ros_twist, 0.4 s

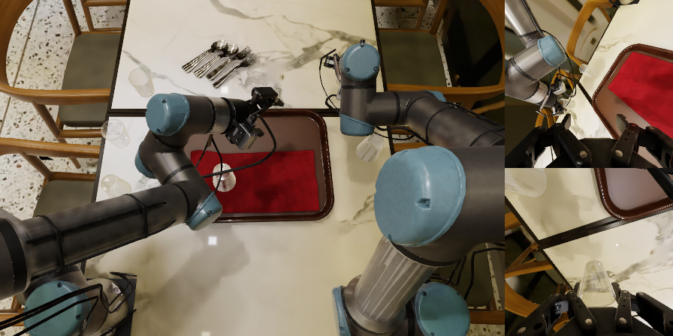R 649 -281 120, 55 -17 -82, 29 96 -1, 65. L 440 -52 211, 34 -67 -67, -48 48 -73, 87. Camera 25 -6 978, 35 0 -94, 0 -100 0

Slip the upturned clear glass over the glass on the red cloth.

right_twist: {linear: {x: 0.000, y: 0.000, z: 0.000}, angular: {x: 0.00, y: 0.01, z: 0.00}}
right_gripper: {position: 0.024}
left_twist: {linear: {x: 0.081, y: 0.011, z: 0.069}, angular: {x: -0.67, y: 0.37, z: 0.18}}
left_gripper: {position: 0.087}
